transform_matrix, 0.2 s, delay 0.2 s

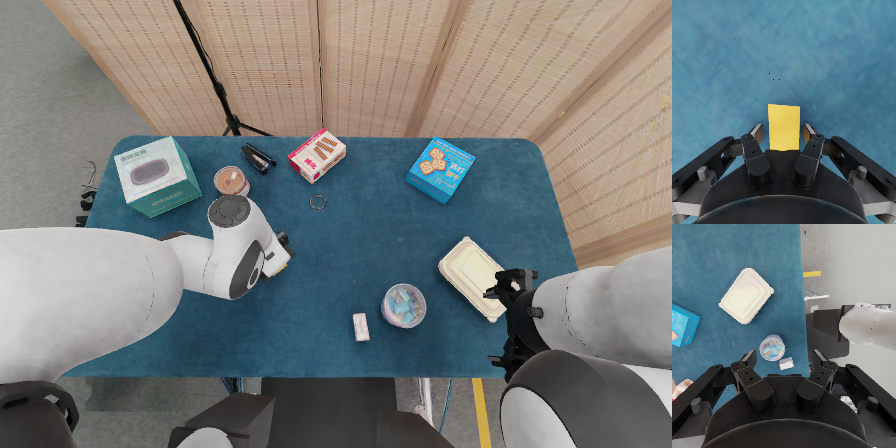R 329 -247 310, -2 1 -100, -100 2 2, 85. L 466 192 13, -1 0 -100, -78 63 0, 62. Camera 293 -1 767, 37 3 -93, 10 -99 1
right matrix: -0.024 -1.000 -0.018 0.329 -1.000 0.024 0.006 -0.247 -0.005 0.018 -1.000 0.310; gripper: 0.085
left matrix: -0.632 -0.775 -0.006 0.466 -0.775 0.632 -0.001 0.192 0.004 0.004 -1.000 0.013; gripper: 0.062

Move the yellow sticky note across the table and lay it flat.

left matrix: -0.632 -0.775 -0.006 0.466 -0.775 0.632 -0.001 0.192 0.004 0.004 -1.000 0.014; gripper: 0.045
